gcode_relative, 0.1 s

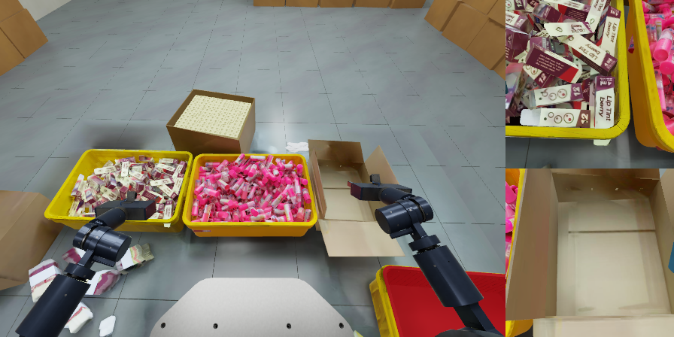R 628 -426 414, 71 -2 -70, -3 -100 0, 92. L 581 419 380, 74 1 -67, 1 -100 -1, 92. Base. Camera 154 0 1122, 61 0 -79, 0 -100 0

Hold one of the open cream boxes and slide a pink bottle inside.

T2 G91 G1 X0.0 Y0.0 Z0.0 A0.0 B0.0 C0.0 S91.0
M100 (base) 4.6 1.3 0.0
